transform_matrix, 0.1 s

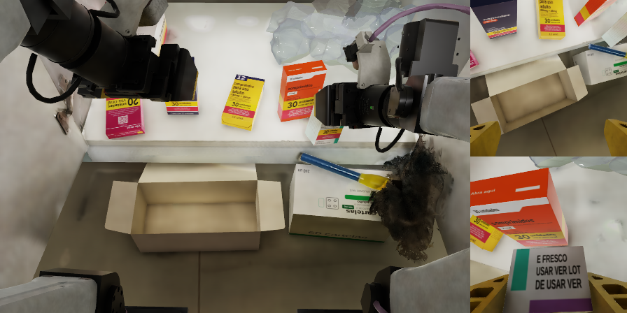R 346 -153 241, 65 37 -67, 29 -93 -23, 48. L 252 112 368, 38 -35 -86, -28 -93 26, 77. Camera -89 3 711, 57 2 -82, 2 -100 -1
right matrix: 0.705 0.288 0.648 0.346 0.042 -0.929 0.367 -0.153 0.708 -0.232 -0.667 0.241; gripper: 0.048
left matrix: 0.884 -0.276 0.378 0.252 -0.138 -0.925 -0.353 0.112 0.447 0.260 -0.856 0.368; gripper: 0.077

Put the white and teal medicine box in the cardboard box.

right matrix: 0.793 0.246 0.557 0.329 -0.016 -0.906 0.424 -0.124 0.608 -0.345 -0.714 0.249; gripper: 0.045
left matrix: 0.818 -0.442 0.369 0.251 -0.214 -0.829 -0.517 0.097 0.535 0.344 -0.772 0.356; gripper: 0.071
